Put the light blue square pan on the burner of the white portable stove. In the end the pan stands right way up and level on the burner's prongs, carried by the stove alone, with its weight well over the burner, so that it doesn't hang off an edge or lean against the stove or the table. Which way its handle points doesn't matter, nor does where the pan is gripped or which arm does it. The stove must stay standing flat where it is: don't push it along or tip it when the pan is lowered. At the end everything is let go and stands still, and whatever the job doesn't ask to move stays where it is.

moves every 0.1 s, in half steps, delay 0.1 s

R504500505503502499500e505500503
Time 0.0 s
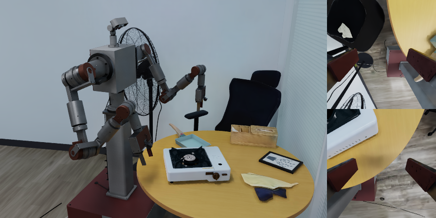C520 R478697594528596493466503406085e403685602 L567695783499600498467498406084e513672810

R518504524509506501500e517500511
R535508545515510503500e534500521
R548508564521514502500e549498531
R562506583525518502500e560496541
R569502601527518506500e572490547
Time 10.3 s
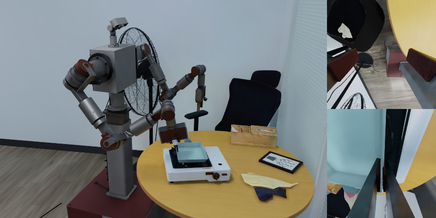C520 R517701629518596521402519495003e437674607 L567695783499600498467498406084e513672810

R500504500
hold
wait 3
R500500500500500500537
R500500500500500500537
R500502500500500500520
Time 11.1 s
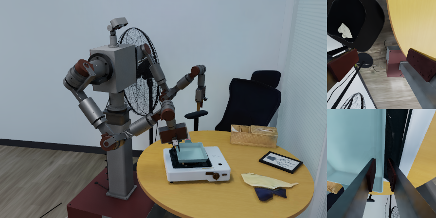C520 R518701629518596521402520495029e437674607 L567695783499600498467498406084e513672810

hold
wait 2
R496480499
R492460497
R490440493
R486426493
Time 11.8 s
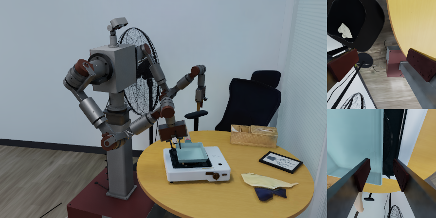C520 R516696628518596521402519495039e438672606 L567695783499600498467498406084e513672810

R487426494
R489430495
R495462497
R501492498
hold
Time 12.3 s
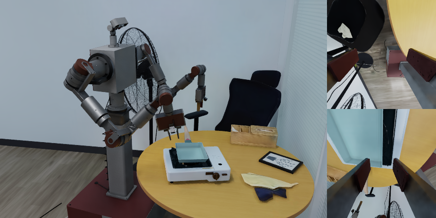C520 R514681627518596521402520495039e445667604 L567695783499600498467498406084e513672810

hold
hold
hold
hold
hold
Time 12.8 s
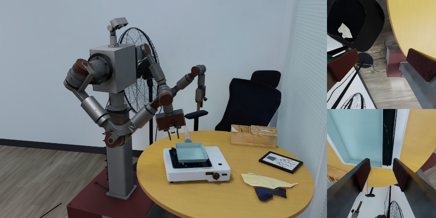C520 R514681627518596521402520495039e445667604 L567695783499600498467498406084e513672810

hold
hold
hold
hold
hold
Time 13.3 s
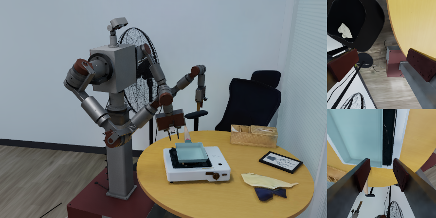C520 R514681627518596521402520495039e445667604 L567695783499600498467498406084e513672810

hold
